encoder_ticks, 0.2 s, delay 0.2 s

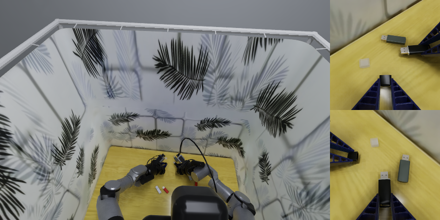R joints -48 -26 47 -64 -55 33 -103, 527 -24 20, 51 51 -69, 72 -70 1, 18. L joints -56 40 -79 -60 -11 -4 11, 534 69 21, 58 -59 -56, -71 -70 0, 18. Camera -49 74 1251, 68 1 -73, 3 -100 2
1502,1752,2586,1324,1425,2427,877,18,1414,2498,1149,1364,1924,1998,2168,18

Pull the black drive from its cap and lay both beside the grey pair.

1504,1765,2585,1346,1430,2415,880,31,1416,2482,1149,1384,1926,2000,2166,31
